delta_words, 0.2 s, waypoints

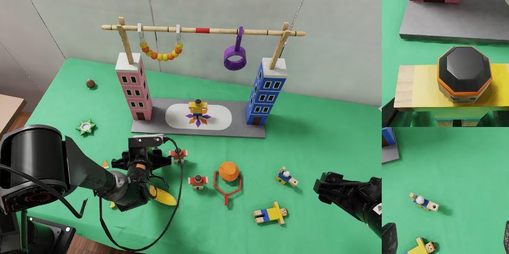R 300 469 145, 18 79 59, 95 2 -31, 81. L -140 697 326, -5 63 77, 100 0 6, 59. Camera 724, 0 86 51, 100 0 0

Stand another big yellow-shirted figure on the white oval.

R right 0 open 1 L right 3 down 3 tipnear 1 close 1
